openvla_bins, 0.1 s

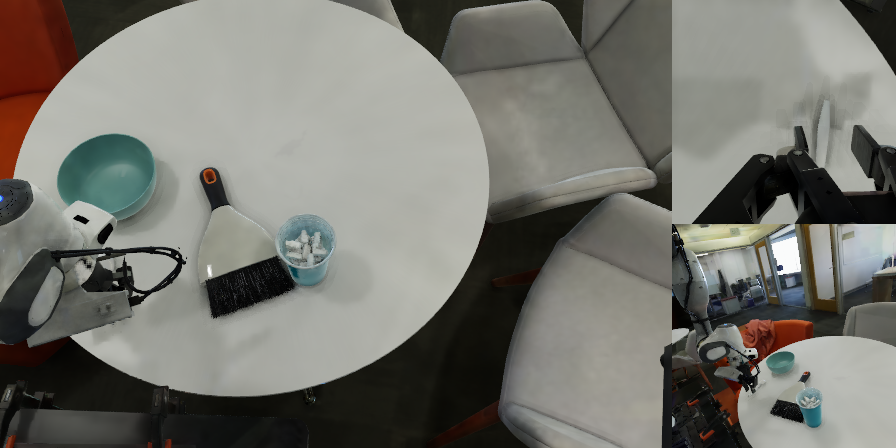R -373 134 932, 0 47 88, -95 28 -15, 40. Camera 928, 1 -46 -89

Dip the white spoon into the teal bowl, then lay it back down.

128 129 129 128 128 128 116
